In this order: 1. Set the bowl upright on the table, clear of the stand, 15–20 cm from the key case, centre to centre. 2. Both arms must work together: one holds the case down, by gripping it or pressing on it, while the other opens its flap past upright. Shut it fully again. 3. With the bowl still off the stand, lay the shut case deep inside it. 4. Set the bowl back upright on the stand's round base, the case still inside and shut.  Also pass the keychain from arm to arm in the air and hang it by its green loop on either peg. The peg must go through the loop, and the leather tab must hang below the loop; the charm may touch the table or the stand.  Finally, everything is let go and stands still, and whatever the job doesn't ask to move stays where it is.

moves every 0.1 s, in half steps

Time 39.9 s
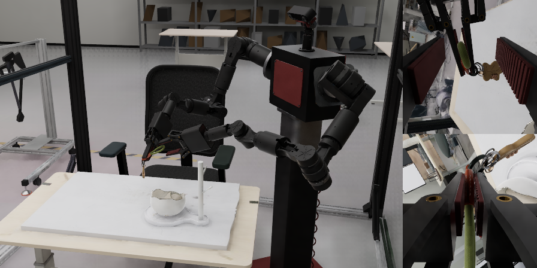C521 R443691674472545415549583528008e523680804 L462681679425544550551586501051e581644571

L495472485453536494500
L496470488453536494500
L493468489455534495500
L494466492456534493500
L496466494456534493500
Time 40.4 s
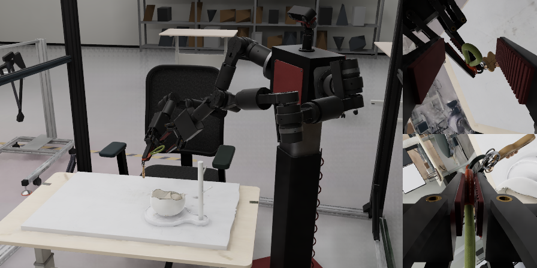C521 R443691674472545415549583528008e523680804 L463677677446569548545572447051e562601573

L497466497456534493500
L498470499457534491500
L501474504457534491500
L501478504460532494505
L502480505462530495505
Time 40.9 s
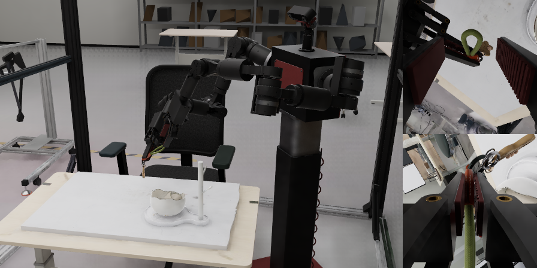C521 R443691674472545415549583528008e523680804 L463671675464588530526540412053e552588589

L497498508474518495500
L492512510486510497500
L496514505494504498500
L499506504
hold
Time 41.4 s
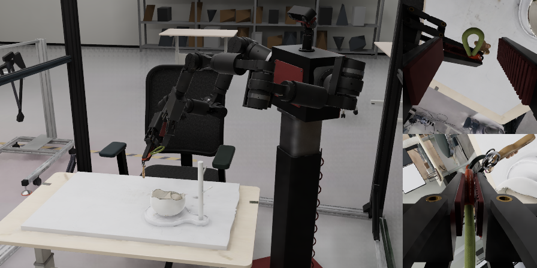C521 R443691674472545415549583528008e523680804 L462672676467591524520531407054e548586599

hold
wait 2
L495522502498500499495
L491542507496500501495
L490550509496500499491
L488546509498500499495
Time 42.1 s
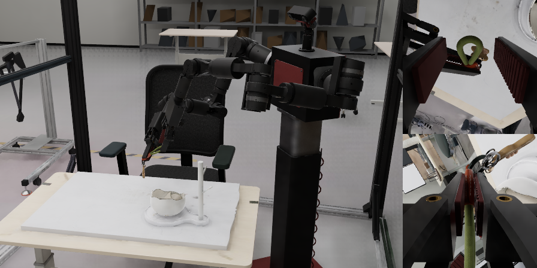C521 R443691674472545415549583528008e523680804 L460680677468592522521529407046e547589602

L489534507500498500495
L494524506
L496512505500500500495
L497506501
L500502500500500500469
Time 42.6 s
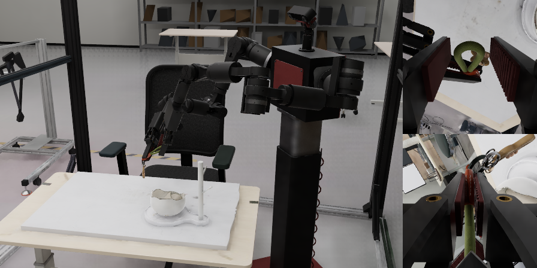C521 R443691674472545415549583528008e523680804 L459684678468592521521529407035e546591604

L500502500500500500471
L500500500500500500481
L500500500500500500483
L500500500500500500483
L500500500500500500483
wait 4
R500500500500500500517
R500500500500500500517
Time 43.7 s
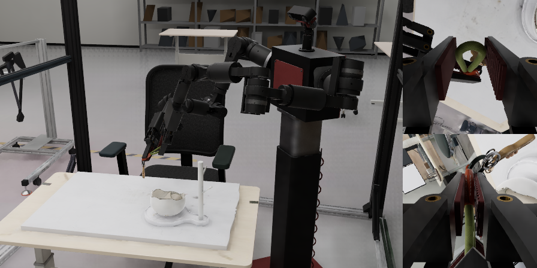C521 R443691675472545415549583528014e523680804 L459684678468592521521529407028e546592604

R500500500500500500516
R500500500500500500506
hold
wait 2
R503494510500500500509
R506490519500500500509
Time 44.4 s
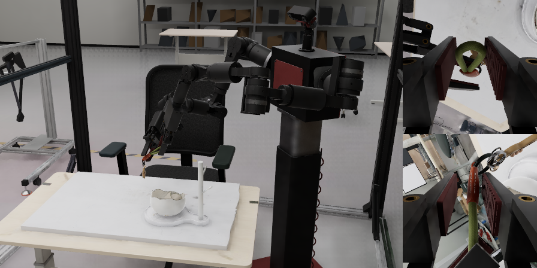C521 R444689675472545415548583528028e523680805 L459684678468592521521529407028e546591604

R513480536500500500514
R517474553500500500510
R514476550500500500511 L508474494
R511482540500500500506 L517448487
R505490521 L522444457508482496490
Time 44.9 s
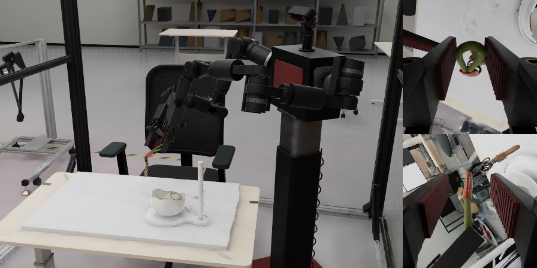C521 R447684685472544415549583527042e524682811 L462679677468592521524530407028e547590600

R502498507 L521450429515464493490
L518468407521452488490
L516482400524444487490
L516490395522442487490
L516490395522442487490
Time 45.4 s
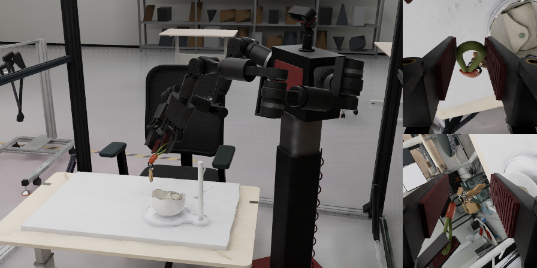C521 R447684686472544415549583527042e525682812 L466672654467592523566540436028e557588581

L515488397524442485490
L516490395524442485490e554518432
L514490395524442487490e554520437
L515492397524444487490
L522494402524442487490
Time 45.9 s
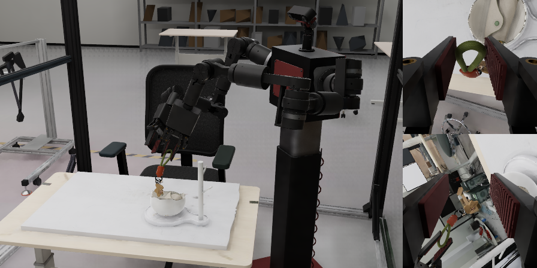C521 R447684686472545415549583528042e525682812 L470670628466590526592538489028e571591565

L527496406524442485490
L543504420522442487490
L557512435522442487490
L582526459522446487490
L599536473524444487490e598510450
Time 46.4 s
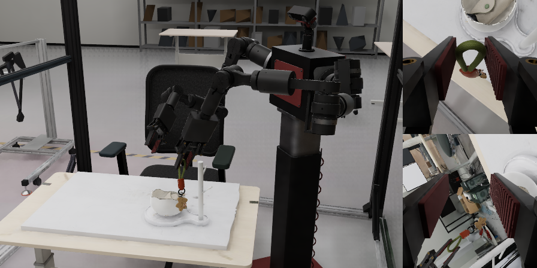C521 R447684686472545415549583528042e525682812 L485673613464589526586522546028e589591553

L612544495521450488490e598508456
L616550509517456489490
L619552519517460489490
L618552521516462491490
L586552522512470491490
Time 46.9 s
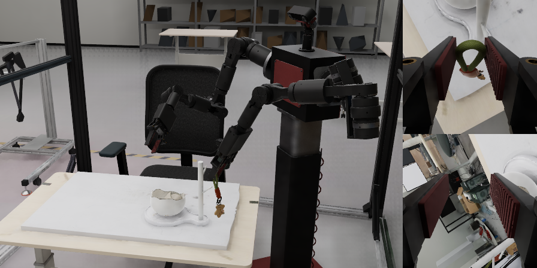C521 R447684686472545415549583528042e525682812 L512685617461588525561504579028e610592546

L556554526507478492490
L518548528506490496490
L494542523
L487522512e480544503
L494506506e491532501
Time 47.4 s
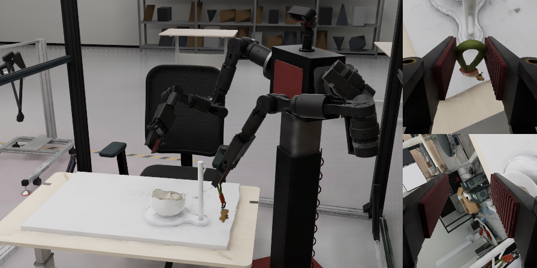C521 R447684686472545415549583528042e525682812 L514692622461588526555500583028e610604545

hold
hold
hold
hold
hold
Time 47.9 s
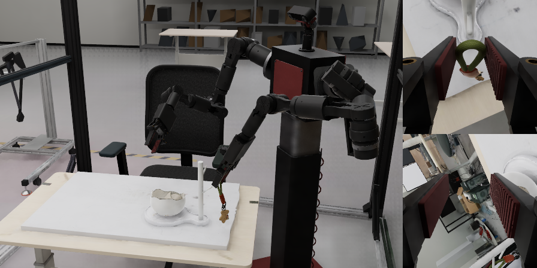C521 R447684686472545415549583528042e525682812 L514693622461588526555500584028e609606545

hold
L489512507
L476524515
L474528518
L474524518
L477522517e470544513
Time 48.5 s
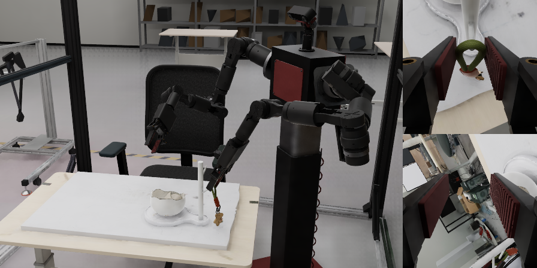C521 R447684686472545415549583528042e525682812 L509698624461588525555501583028e604612547

L477522517e472544513
L481522517
L485522514
L490522509
L494524506
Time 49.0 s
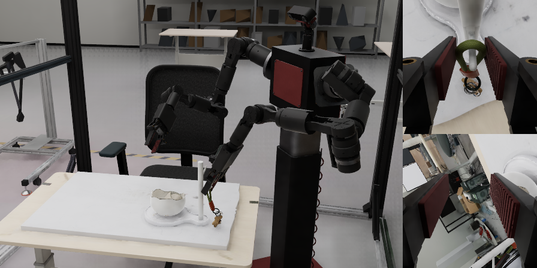C521 R447684686472545415549583528042e525682812 L504703627461588525555501583028e600619549

L497516501
L499504502e499514504
Le499512504
hold
hold
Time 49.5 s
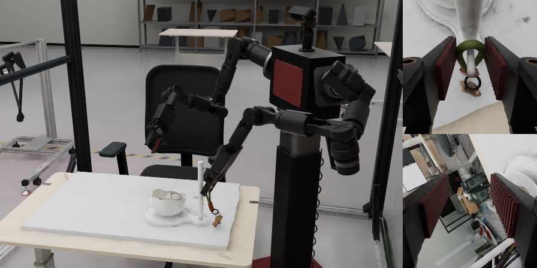C521 R447684686472545415549583528042e525682812 L504704628461588526555500584028e599621550

hold
hold
hold
hold
hold
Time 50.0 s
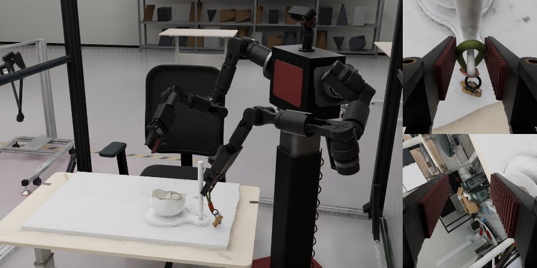C521 R447684686472545415549583528042e525682812 L504704628461588526555500584028e599621550

hold
hold
hold
hold
hold
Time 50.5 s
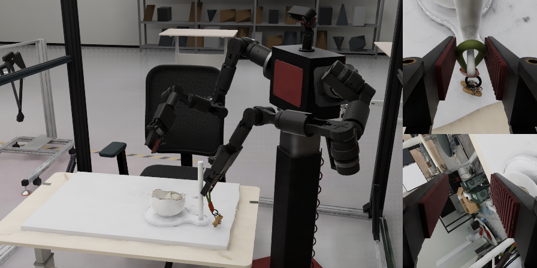C521 R447684686472545415549583528042e525682812 L504704628461588526555500584028e599621550

hold
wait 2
L500500500500500500517
L500500500500500500517
L501500498498500499515
L500500500500500500505
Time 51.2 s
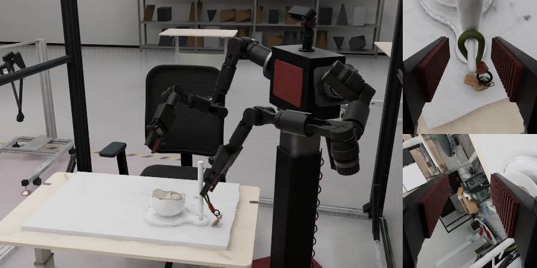C521 R447684686472545415549583528042e525682812 L505705627461589525555500584042e599621550

hold
hold
hold
hold
hold
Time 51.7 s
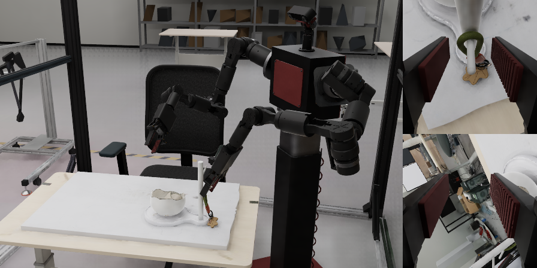C521 R447684686472545415549583528042e525682812 L504705628461588525555500583042e600621549

L506486494
L514470490
L522454485500500500505
L528444480500500500505
L530442477498500499507e533476486
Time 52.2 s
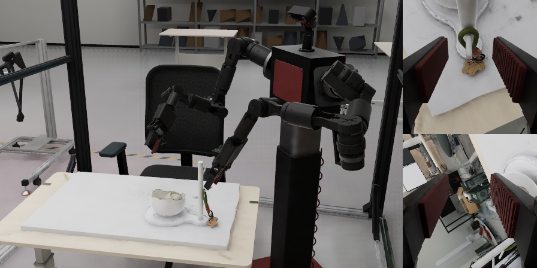C521 R447684686472545415549583528042e525682812 L509695625461588526555500583046e604615547

L530442477498500499506e534478487
L525456483500500500506
L517468487
L509484493
L503494497
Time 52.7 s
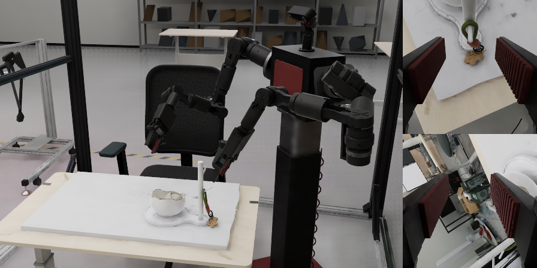C521 R447684686472545415549583528042e525682812 L513686622461589525555500583050e609611545

hold
hold
hold
hold
hold
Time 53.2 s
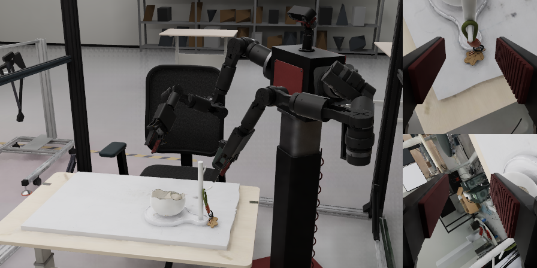C521 R447684686472545415549583528042e525682812 L514686622461589525555500583050e609611545

hold
hold
hold
hold
hold
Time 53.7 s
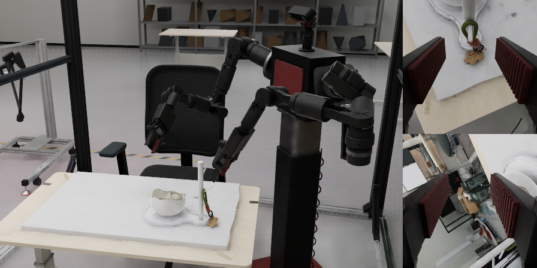C521 R447684686472545415549583528042e525682812 L514686622461589525555500583050e609611545

hold
hold
hold
hold
hold
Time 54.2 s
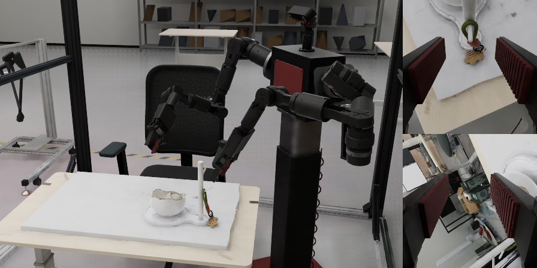C521 R447684686472545415549583528042e525682812 L514686622461589525555500583050e609611545

done
